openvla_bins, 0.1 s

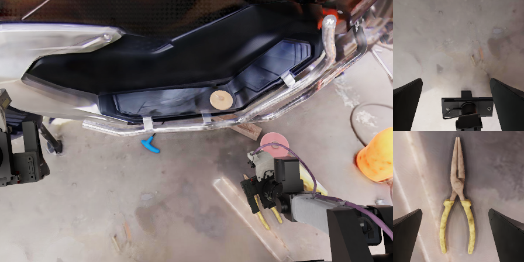R 202 199 851, -24 0 97, 90 -39 22, 86. L -332 75 510, -6 0 100, 99 -11 6, 87. Camera 899, 0 -48 -88

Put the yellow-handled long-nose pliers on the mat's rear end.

129 131 132 132 127 130 255 128 128 128 128 128 128 255
